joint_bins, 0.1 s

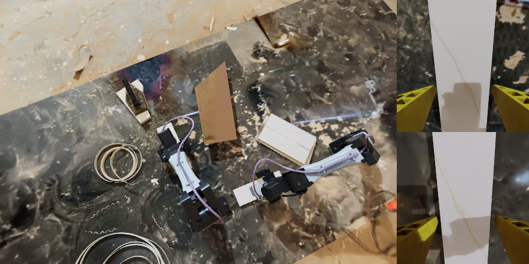R joints 91 135 107 -47 2 4, -8 117 26, 2 28 -96, 100 -4 1, 94. L joints 5 94 55 -36 1 4, 328 424 53, 27 0 -96, 2 -100 1, 94. Camera 114 395 1023, 25 -11 -96, -42 -91 0

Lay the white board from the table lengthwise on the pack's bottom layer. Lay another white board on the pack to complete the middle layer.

128 128 127 128 128 128 255 128 128 128 128 128 128 255
